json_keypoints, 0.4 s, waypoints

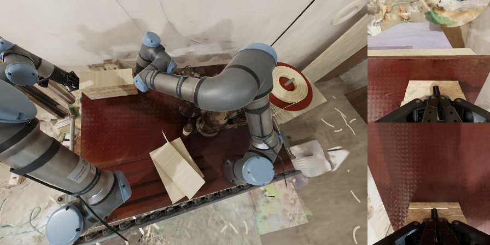R 648 97 48, 0 40 -91, -100 0 0, 0. L 652 404 48, 0 -41 -91, 100 -1 0, 0. Camera 97 5 776, 30 -18 -94, -22 -97 11
{"right": {"points": [648.1, 48.4, 157.7, 658.5, 96.8, 47.9, 638.1, 96.9, 47.9]}, "left": {"points": [651.9, 452.4, 157.2, 661.6, 403.7, 47.6, 641.6, 403.8, 47.6]}}

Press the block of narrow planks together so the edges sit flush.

{"right": {"points": [644.3, 49.7, 174.6, 654.2, 100.3, 65.8, 634.2, 100.2, 65.8]}, "left": {"points": [648.9, 450.2, 175.5, 658.8, 399.4, 66.8, 638.8, 399.4, 66.8]}}
